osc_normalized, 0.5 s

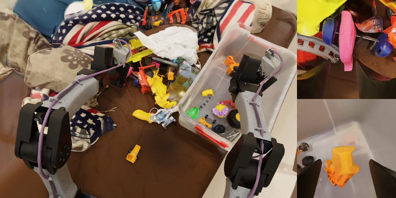R 650 -300 55, 67 -57 -48, -63 -78 4, 81. L 503 245 44, 65 -12 -75, -17 -99 1, 42. Camera 145 2 770, 38 12 -92, 29 -96 -1

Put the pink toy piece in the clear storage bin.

[-0.111, 0.017, 0.389, 0.040, 0.073, 0.294, -0.72, 0.015, 0.011, -0.069, 0.000, 0.000, 0.000, 0.07]
